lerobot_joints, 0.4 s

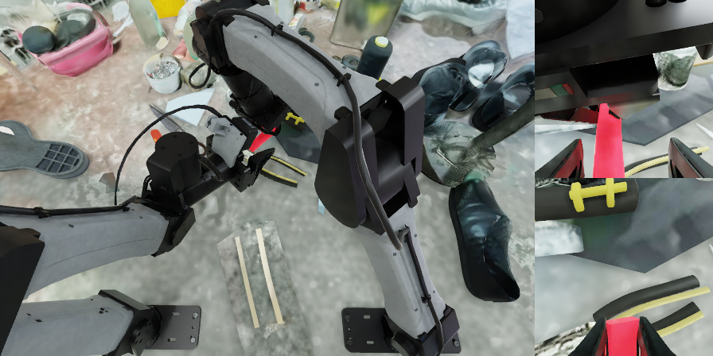R joints 38 138 132 -92 16 80, 372 1 94, 7 -28 -96, -67 -72 17, 20. L joints -23 89 20 52 22 6, 326 27 102, 68 -68 -28, -71 -71 1, 54. Camera 56 4 551, 40 1 -92, 1 -100 -1
{"right_j1.pos": 37.8, "right_j2.pos": 137.7, "right_j3.pos": 132.2, "right_j4.pos": -91.7, "right_j5.pos": 15.6, "right_j6.pos": 80.4, "right_grip.pos": 21, "left_j1.pos": -22.6, "left_j2.pos": 89.0, "left_j3.pos": 20.1, "left_j4.pos": 51.5, "left_j5.pos": 21.5, "left_j6.pos": 5.8, "left_grip.pos": 55}

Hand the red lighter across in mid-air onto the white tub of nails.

{"right_j1.pos": 37.8, "right_j2.pos": 134.7, "right_j3.pos": 129.9, "right_j4.pos": -92.2, "right_j5.pos": 17.5, "right_j6.pos": 83.5, "right_grip.pos": 15, "left_j1.pos": -22.6, "left_j2.pos": 89.0, "left_j3.pos": 20.1, "left_j4.pos": 51.5, "left_j5.pos": 21.5, "left_j6.pos": 5.8, "left_grip.pos": 56}
